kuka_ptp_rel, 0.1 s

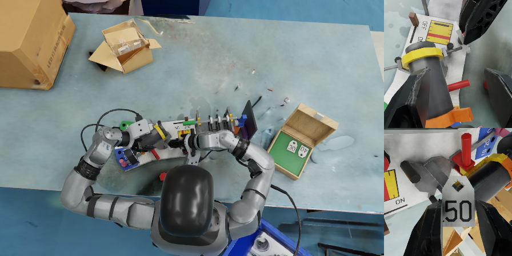R joints -75 -36 55 -4 -37 -36 44, 260 81 126, 15 69 -71, -39 70 60, 31. L joints -25 94 6 -23 -58 51 -58, 248 158 176, 27 -65 -71, -91 -41 3, 53. Camera -30 9 983, 38 1 -92, 8 -100 2

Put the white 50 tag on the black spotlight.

R: PTP_REL {A1 -0.05, A2 0.00, A3 0.02, A4 0.01, A5 0.01, A6 -0.02, A7 -0.03}
R: GRIP(0.0)
L: PTP_REL {A1 0.12, A2 -0.07, A3 0.42, A4 -0.21, A5 -0.20, A6 0.28, A7 0.37}
L: GRIP(50.9)
